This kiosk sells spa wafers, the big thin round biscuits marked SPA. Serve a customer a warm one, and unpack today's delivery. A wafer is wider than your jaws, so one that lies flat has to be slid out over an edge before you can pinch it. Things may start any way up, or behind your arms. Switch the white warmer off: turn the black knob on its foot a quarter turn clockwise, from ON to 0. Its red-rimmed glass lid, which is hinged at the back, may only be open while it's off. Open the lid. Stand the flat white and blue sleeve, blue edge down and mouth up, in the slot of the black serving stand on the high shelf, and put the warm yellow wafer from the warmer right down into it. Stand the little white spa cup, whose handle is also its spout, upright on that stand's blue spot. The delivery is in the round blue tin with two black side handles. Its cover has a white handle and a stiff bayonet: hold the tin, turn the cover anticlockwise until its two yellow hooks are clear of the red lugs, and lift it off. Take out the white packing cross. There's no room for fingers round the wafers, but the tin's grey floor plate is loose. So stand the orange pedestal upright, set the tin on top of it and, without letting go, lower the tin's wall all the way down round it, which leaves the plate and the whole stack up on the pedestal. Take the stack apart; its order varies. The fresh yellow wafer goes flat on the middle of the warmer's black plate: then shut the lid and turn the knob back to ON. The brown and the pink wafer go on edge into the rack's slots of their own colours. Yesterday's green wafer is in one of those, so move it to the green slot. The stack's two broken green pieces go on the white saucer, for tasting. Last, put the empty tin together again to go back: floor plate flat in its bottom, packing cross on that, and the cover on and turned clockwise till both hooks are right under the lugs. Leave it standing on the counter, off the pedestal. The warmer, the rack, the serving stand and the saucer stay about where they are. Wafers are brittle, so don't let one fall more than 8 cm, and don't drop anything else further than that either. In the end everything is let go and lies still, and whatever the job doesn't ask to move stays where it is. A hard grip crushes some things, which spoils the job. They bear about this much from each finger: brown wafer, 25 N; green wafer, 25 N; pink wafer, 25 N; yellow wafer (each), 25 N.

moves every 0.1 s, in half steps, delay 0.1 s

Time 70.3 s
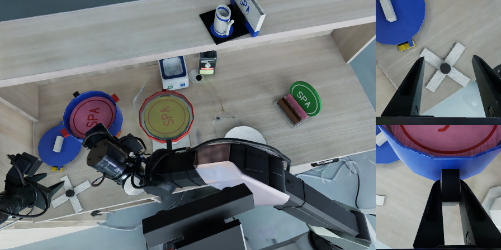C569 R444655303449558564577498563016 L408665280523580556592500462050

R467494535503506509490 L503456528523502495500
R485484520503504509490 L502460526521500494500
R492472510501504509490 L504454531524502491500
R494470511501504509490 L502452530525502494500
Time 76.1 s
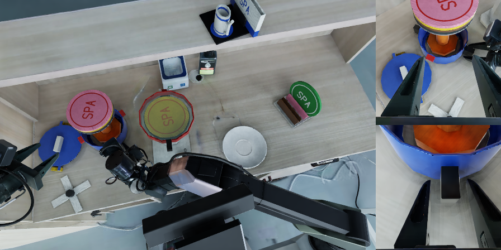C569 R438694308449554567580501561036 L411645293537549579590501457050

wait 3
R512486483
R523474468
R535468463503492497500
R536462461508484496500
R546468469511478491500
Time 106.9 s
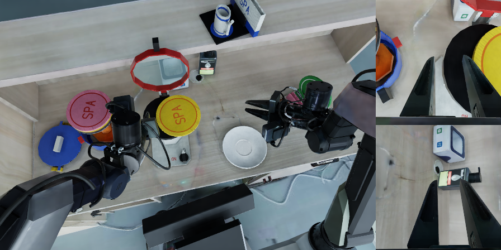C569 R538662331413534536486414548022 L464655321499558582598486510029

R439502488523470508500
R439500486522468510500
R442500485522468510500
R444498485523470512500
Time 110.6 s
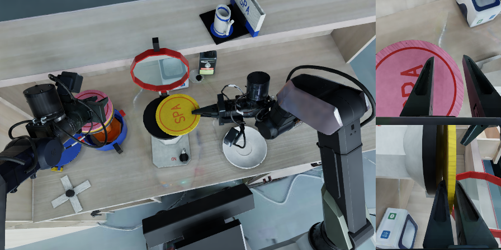C569 R500658323401511492489401501006 L436650331526558577597486478029

R532444498495508503500 L451506513500508500500
R540424499495510503507 L456506511500508500500
R529444501499508502500 L470504509
R534448494492512504500 L468506508499506502500
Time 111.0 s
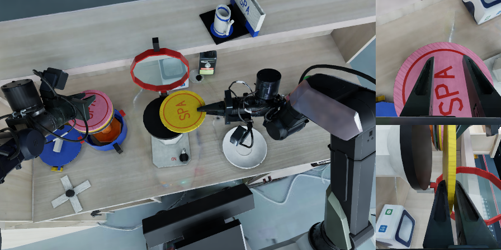C569 R504649322401510495490401506006 L427650334531558575595487471029

R544446489482518504500 L463506511500512500500
R546446490486520504500 L456506511500508500500
R545438492488520504500 L452508511499506502500
R549436493484522505500 L454506512500510500500
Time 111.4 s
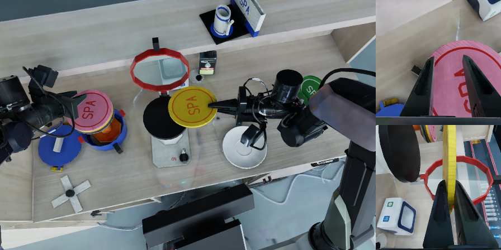C569 R511641321400508505493402520006 L421651335536558573592487464029

R542442495488520504500 L458504513500508500500
R537436502488520504500 L472506508
R537432508483524507500 L491502503
R531440508492520506500
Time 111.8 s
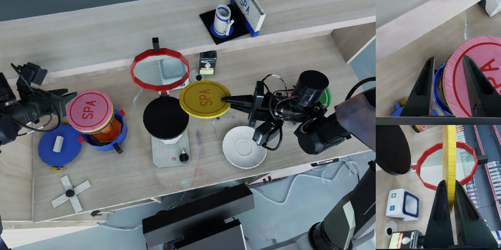C569 R518631321402508518499406534006 L415652337539558572591488460029

R525440515492520506500
R525436527485526508500
R520438523493520508500
R516434527496520507500
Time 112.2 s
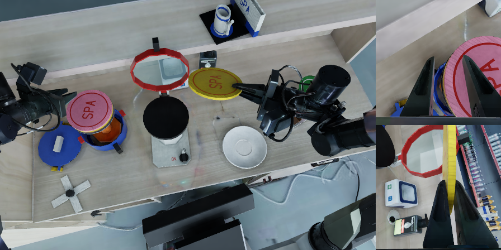C569 R523621325406507532509411544006 L415651337539558572591488460029

R514436539489524507500
R511434535493520508500
R511434535493520508500
R512434540489524509500
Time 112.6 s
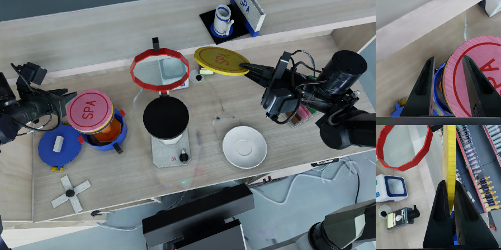C569 R525612332411507546519415550006 L415652337539558571591488460029

R510436533493522508500
R509434535493522508500
R509436541486526510500
R507446530493518508500
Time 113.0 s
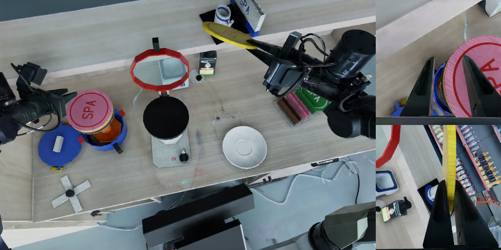C569 R527602341421508560532422554006 L415652337539558571591488460029

R505450529493520508500
R508456540484528509500
R504458546482530509500
R501464547482530509500
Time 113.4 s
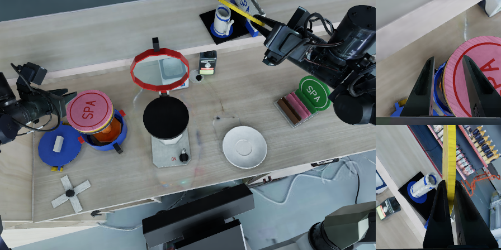C569 R529593349433511573547430553006 L415652337539558571591488460029

R499482546481532506500
R497488546481532506500
R496494543481530506500
R495498545481530506500
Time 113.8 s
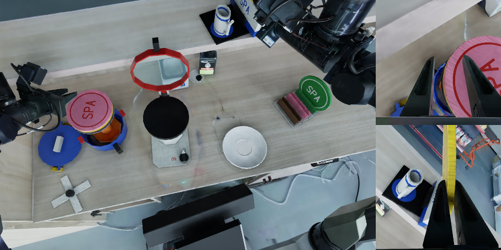C569 R530590358451519585563440549006 L415652337539558571591488460029

R495500528488518504500
R492502523491516503500
R498502525488520504500
R497496527490518505500
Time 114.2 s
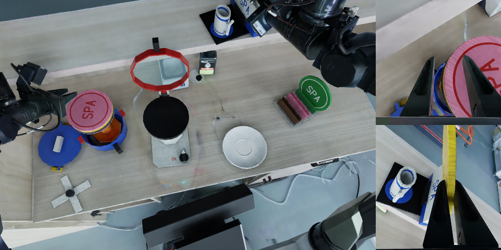C569 R530590364465527590572446544006 L415652337539558571591488460029

R496500518493510502500
R497502516496508501500
R499500515493512502500
R499498516493512502500
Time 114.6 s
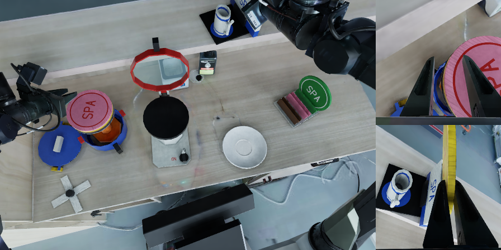C569 R530590367473531591577450540006 L415652337539558571591488460029

R497498516493510502500
R499500516492512504500
R499502515495510503500
R497500508
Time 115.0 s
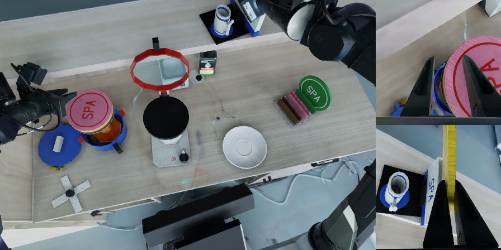C569 R530590370480535591581453536006 L415652337539558571591488460029

hold
hold
R502496501
R502496501
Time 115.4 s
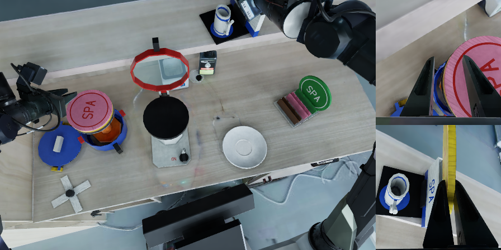C569 R530591371481536591581453536006 L415652337539558571591488460029

hold
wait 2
R500500500
R498498499500502500500
R496498501
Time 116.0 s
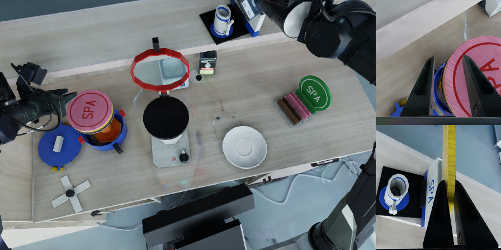C569 R530590371481536591581454535006 L415652337539558571591488460029

R494498500500502500500
R496510501
R496520501
R498528499
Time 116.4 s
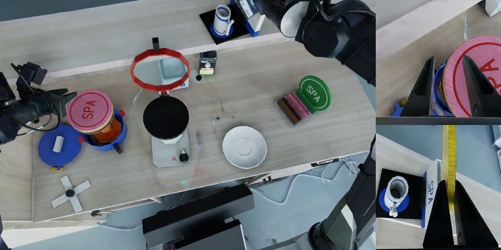C569 R529590371483535592582454533006 L415652337539558571591488460029

R499530497
R512514502493500515500
R523500506488500530500
R532498511484500535500
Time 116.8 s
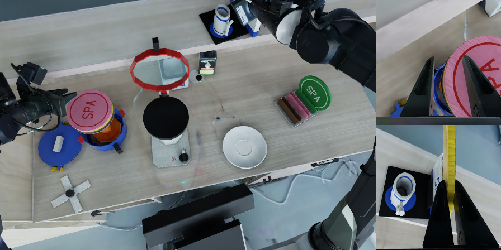C569 R529595372479537591585461535006 L415652337539558571591488460029

R532498511485500533500
R530498510485500533500
R530496510487500533500
R527508509484502524500
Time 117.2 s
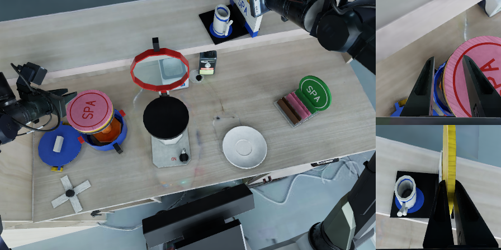C569 R534595374469541586592489539006 L415652337539558571591488460029

R521522507480502515500
R510532508482500502500
R505540510485500495500
R499538508487500494500
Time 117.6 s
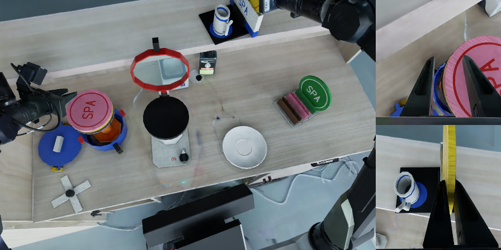C569 R537598374466548581592501538006 L415652337539558571591488460029

R500530506491500497500
R501520504494500498500
R501516503
R500516500
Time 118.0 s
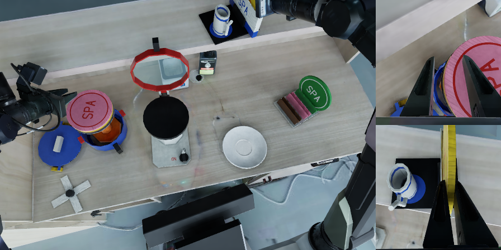C569 R537603375467553578592501538006 L415652337539558571591488460029

R500518500498500499500
R501520498
R501514498
R503510499
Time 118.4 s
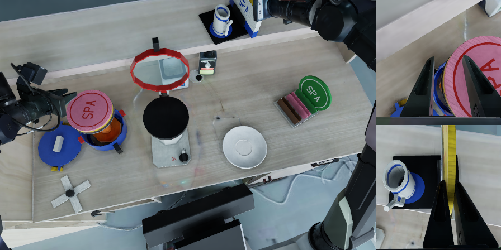C569 R537606376468554578592501538006 L415652337539558571591488460029

hold
hold
hold
hold
hold
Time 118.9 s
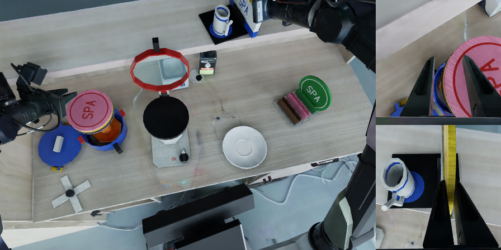C569 R537607376467554578592501538006 L415652337539558571591488460029

hold
hold
R500498500498500499519 L507512492502500501500
R500498500498500499519 L511522485501502503500
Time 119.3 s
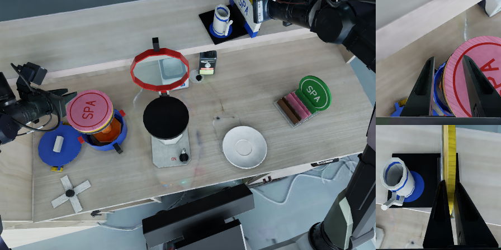C569 R537607375467554578592501538009 L415652337539558572591488460029

R499500502500500500511 L511528485
R500504500 L508522494
R506492481 L504510499
R515478463 L503504499
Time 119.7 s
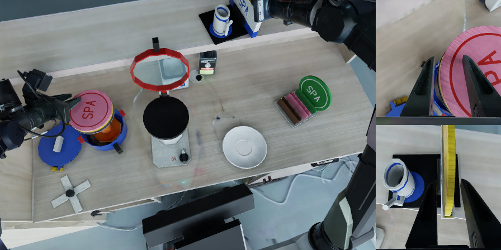C569 R537606375467554578592501538024 L416656335539558571591489459029

R502478450506496496500 L519502487
R487482449511492491500 L534500475
R468504449513488487500 L547502465
R459514452513488485500 L548502463
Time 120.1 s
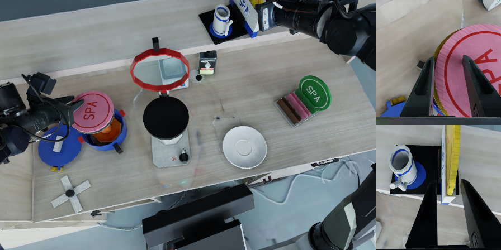C569 R538605368468552579591495540024 L419656333539557572591490459029

R455522451514488484500 L531504477
R456520454514486484500 L514502490
R457520452513486485500 L492488506
R456520454515488486500 L478472516
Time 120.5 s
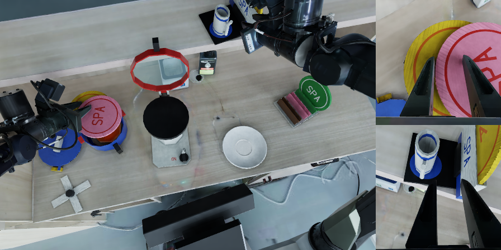C569 R530609360468547582586479546024 L424656329540558571590489459029

R456522454514486484500 L466472525
R456522454514486484500 L458482530
R456520456513488485500 L456494532500496500500
R456522454513486485500 L458498532
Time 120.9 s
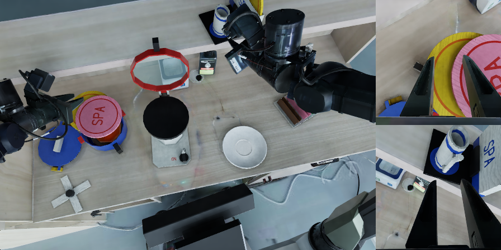C569 R522613352466542584579464549024 L419652334540558571590489459029

R456524456514486484500 L472496520
R456526456514488484500 L487496508
R454526455513488485500
R452532454512486483500
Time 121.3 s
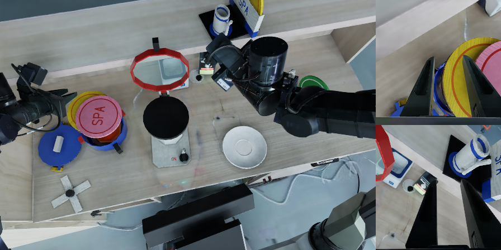C569 R514615344464536586571450550024 L415652337539558572591488460029

R451534458510486484500
R450532460509486486500
R449534464508488488500
R446534465506488489500
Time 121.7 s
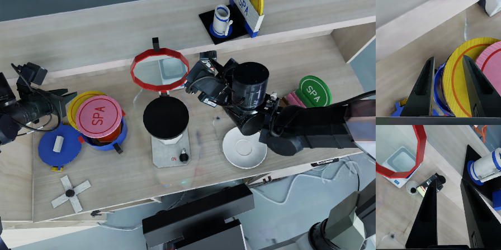C569 R506620337460532586561439551024 L415652337539558572591488460029

R443536468504488489500
R442534472503488491500
R441534474503488492500
R442532476502488494500
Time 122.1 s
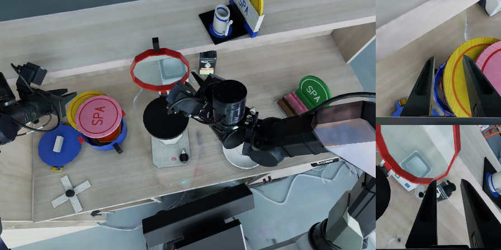C569 R496625332456531584553434553024 L414652337539558572591488460029

R442532478502488494500
R442532478504488493500
R443534475508486490500
R444536473510484489500
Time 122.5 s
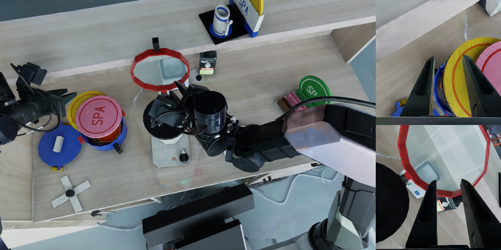C569 R486630328451530582546430554024 L414652337539558572591489460029

R444538471515482488500
R446540471517482487500
R448544468518482483500
R449546468519480481500
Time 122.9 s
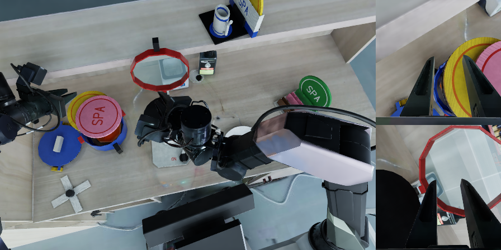C569 R477635324444525579534420550024 L414652337539558572591489460029

R448546466518480483500
R449544468520482484500
R449544468520480484500
R449544468520480484500
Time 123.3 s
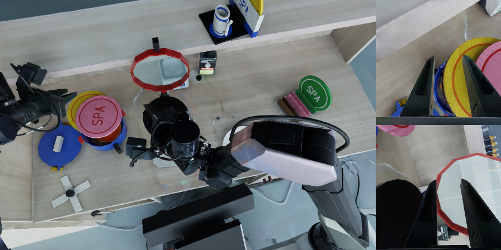C569 R468642319437521575517410540024 L414652337539558572591489460029

R451544469520480484500
R450542466520480484500
R468530477512488489500
R471526480509490492500
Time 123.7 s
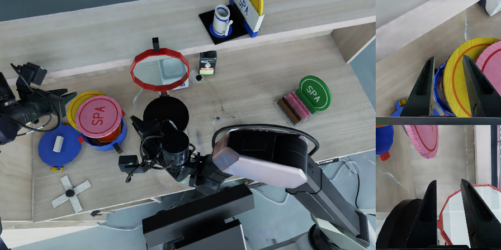C569 R460649314430518569502404528024 L414652337539558572591489460029

R468522481513488492500
R469522479513488492500
R480520483506492494500
R482516485506494496500
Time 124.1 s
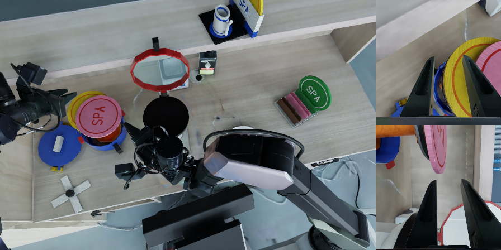C569 R455653311426517565495402520024 L414652337539558572591489460029

R481510487508494494500
R482514485506492494500
R484514486504492495500
R485512489506494496500
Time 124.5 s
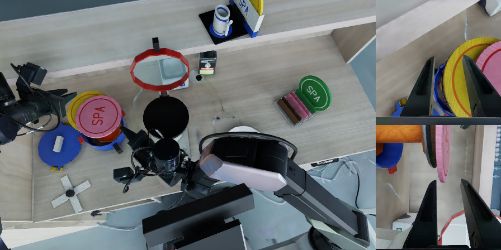C569 R453654310424516563491401515024 L414652337539558572591489460029

R485512489506496496500
R484512486506494496500
R487508487503496497500
R494506492
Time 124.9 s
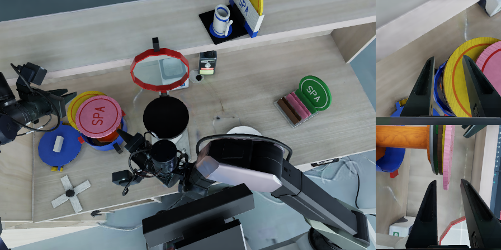C569 R451656308423516561488401511024 L414652337539558572591489460029

R496502494
R496502494
R496502494
R496502494
R497502497
hold
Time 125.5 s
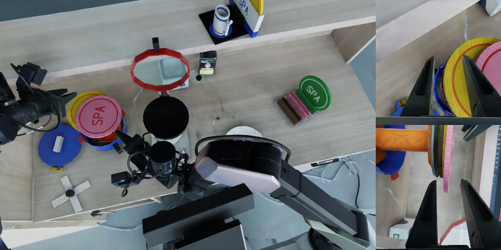C569 R450656308422516561488401511024 L414652337539558572591489460029

hold
hold
R487504515
R473508529
R465510535
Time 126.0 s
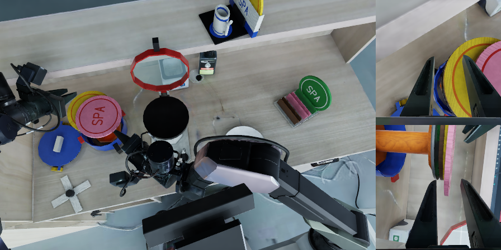C569 R448656308422516560488401511024 L414652337539558572591489460029

R466512537
R481510525
R494506511
R499484504500500500486
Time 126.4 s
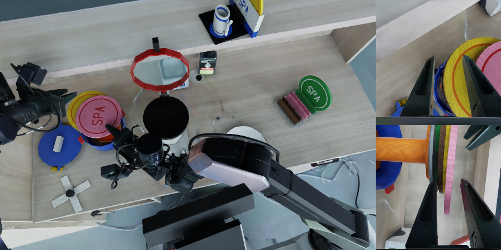C569 R442658313422516560488401510024 L414652337539558572591489460029

R499462504500500500486
R500460506499500502489
R501466509501500504495
R502482507
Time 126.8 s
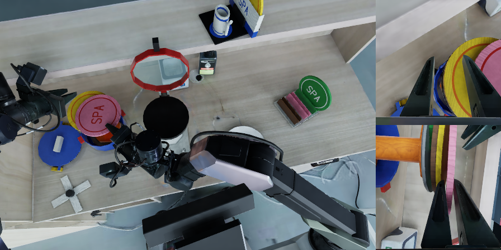C569 R442654313422517560487401511007 L414652337539558572591489460029

R503494503
R522472497497502501500
R541446491496502501500
R558448496492502504507
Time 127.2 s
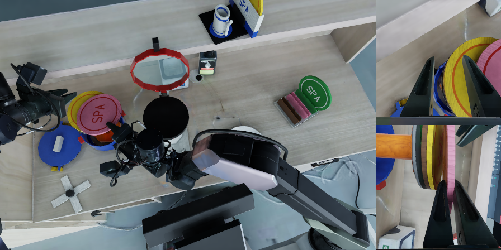C569 R444652313422518560486402512006 L414652337539558572591489460029

R561456499489502509500
R566474505489504507500
R565482507490504505500
R568482512490504505500
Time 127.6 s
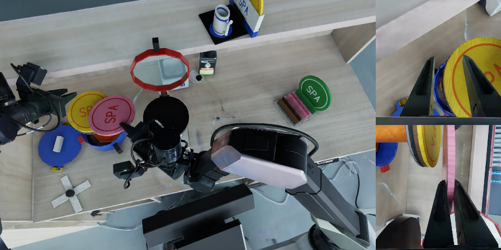C569 R455648311422521559489403520006 L414652337539558572591489460029

R568480512490504505500
R566478510487504506500
R566480510487504506500
R566480510489504507500
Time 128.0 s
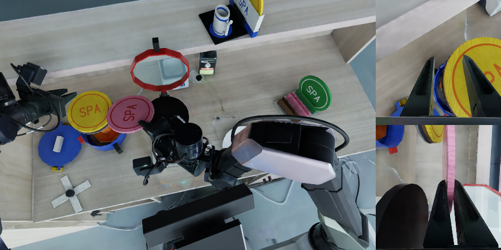C569 R467647312423525559491405529006 L414652337539558572591489460029

R566480510490504505500
R566482510490504505500
R568482512489506507500
R568484512487508506500
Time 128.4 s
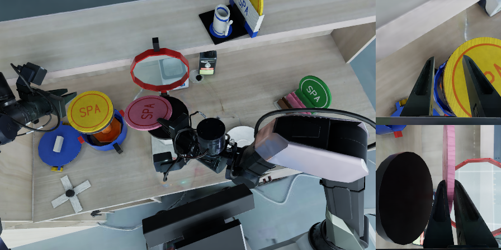C569 R479646313424528558494407537006 L414652337539558572591489460029

R568486510487508506500
R566486510485508506500
R568488512485510506500
R568488512485510508500
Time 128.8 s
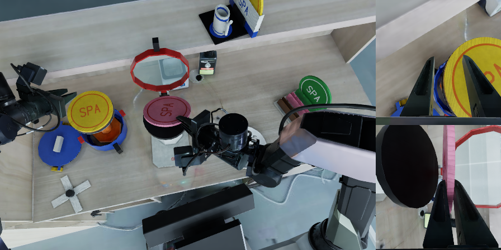C569 R492646314426533559499412548006 L414652337539558572591489460029

R568492512485510508500
R567494514484512505500
R565494513484514505500
R565494513483514507500
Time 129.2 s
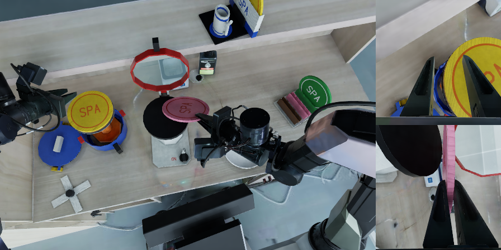C569 R504646316429538559505419558006 L414652337539558572591489460029

R565496513481516506500
R566498516481518506500
R564496515481516506500
R566498516481518506500
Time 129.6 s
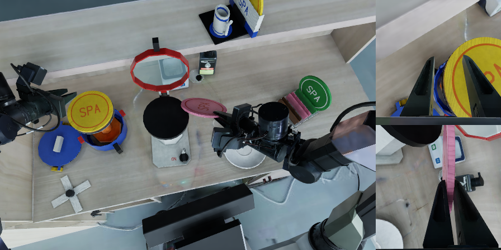C569 R516647319434545560514429569006 L414652337539558572591489460029

R566498518481520506500
R564500517479520506500
R564502517479520506500
R563502519479522506500
